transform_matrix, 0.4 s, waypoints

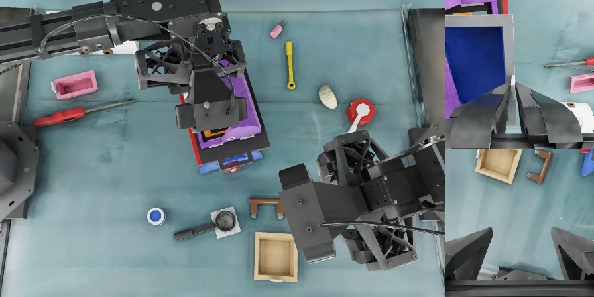R -96 -148 268, -4 17 -99, 96 28 1, 60. L 97 62 207, -5 21 -98, -24 95 21, 3. Camera -155 2 783, 26 0 -97, 1 -100 0
right matrix: -0.281 0.959 -0.042 -0.096 0.944 0.284 0.167 -0.148 0.172 0.007 -0.985 0.268; gripper: 0.060
left matrix: -0.969 -0.239 -0.054 0.097 -0.245 0.948 0.205 0.062 0.002 0.212 -0.977 0.207; gripper: 0.003

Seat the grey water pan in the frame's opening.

left matrix: -0.962 -0.269 -0.039 0.099 -0.272 0.949 0.163 0.049 -0.007 0.167 -0.986 0.182; gripper: 0.000
